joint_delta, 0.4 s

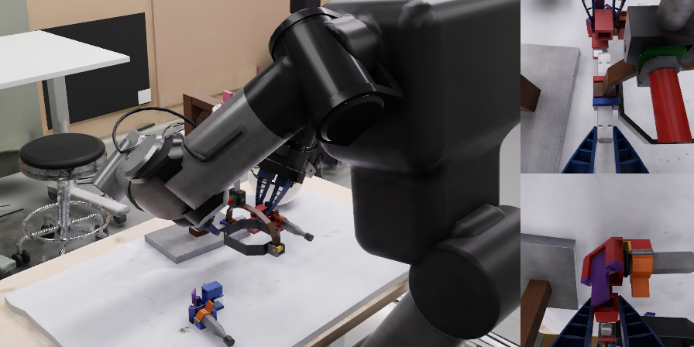R joints -36 -19 1 -72 -48 91 7, 419 -108 90, 4 50 -86, -100 -3 -6, 22. L joints -45 31 -36 -61 -89 -66 -10, 418 42 89, 0 -71 -71, -100 0 0, 14. Camera -554 884 768, 65 -65 -40, -71 -70 0

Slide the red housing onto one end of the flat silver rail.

R489487532515466484526478 L500500500500500500500486
